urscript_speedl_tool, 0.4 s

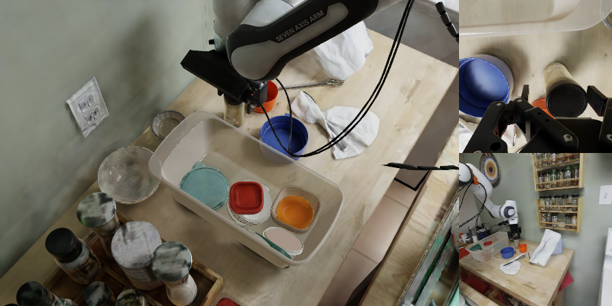R 16 786 619, 0 100 -2, -77 2 63, 78. Camera 869, 0 85 52, 100 0 0

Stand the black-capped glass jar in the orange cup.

speedl(in_tool([0.001, -0.001, 0.002, 0.01, 0.00, 0.00]), a=5)
rq_move(39)
